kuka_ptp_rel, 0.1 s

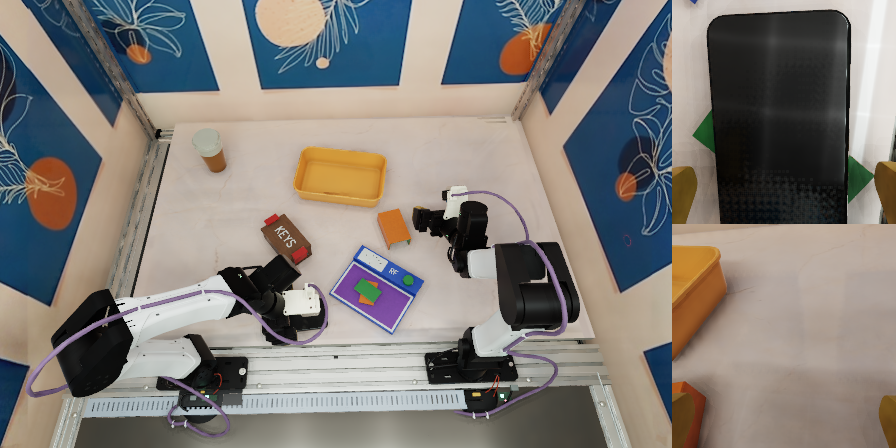R joints 1 89 24 39 -11 4, 385 -273 74, 87 19 -45, 14 -98 -15, 93. L joints -53 70 33 -35 7 30, 123 106 35, 7 -32 -95, -99 -11 -4, 92. Camera -172 -12 961, 51 0 -86, -2 -100 -2

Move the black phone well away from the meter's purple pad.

L: GRIP(92.7)
